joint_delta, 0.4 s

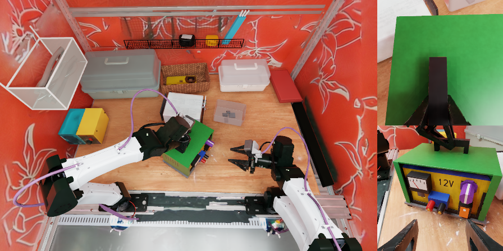R joints 2 40 13 -8 -69 -34, 165 -141 139, 25 94 -21, 97 -26 0, 45. L joints -55 74 56 -34 -15 -16, 237 51 158, 55 -33 -76, -54 -84 -2, 14. Camera -117 12 845, 51 3 -86, 2 -100 -2

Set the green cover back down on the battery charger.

R500500500500500500501 L501504495508503503486
